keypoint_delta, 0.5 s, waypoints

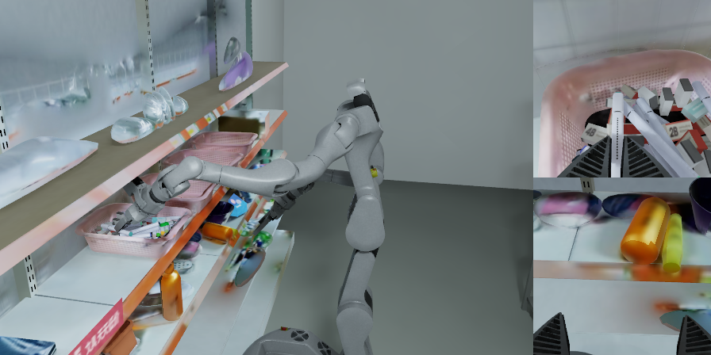R -43 1033 2108, -64 76 13, 19 0 98, 119. L -500 716 1461, -66 66 37, 49 1 87, 12. Base. Camera 803, 0 34 94, 100 0 0

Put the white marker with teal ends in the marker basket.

R500500500500500500500501500 L526469504489492493500492513 B500500500
